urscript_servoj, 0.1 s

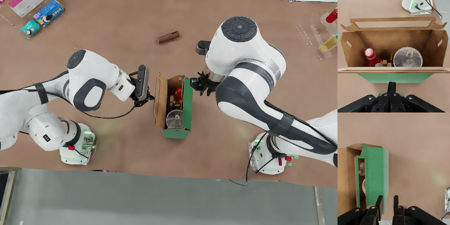R joints 18 -33 41 -119 21 95 54, 133 -107 418, -1 1 -100, 0 -100 -1, 22. L joints -46 -43 -24 -160 -51 142 59, 136 105 313, -2 -56 -83, -100 2 1, 0. Camera -145 23 1114, 26 0 -96, 5 -100 1
servoj([0.3203, -0.5700, 0.7157, -2.0846, 0.3602, 1.6609, 0.9402]) # right
rq_move(194) # right
servoj([-0.7962, -0.7427, -0.4234, -2.7878, -0.8869, 2.4741, 1.0329]) # left
rq_move(255) # left

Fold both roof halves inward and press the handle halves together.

servoj([0.3199, -0.5691, 0.7160, -2.0820, 0.3562, 1.6553, 0.9414]) # right
rq_move(193) # right
servoj([-0.8114, -0.6097, -0.4672, -2.7275, -0.9444, 2.5903, 1.0656]) # left
rq_move(254) # left
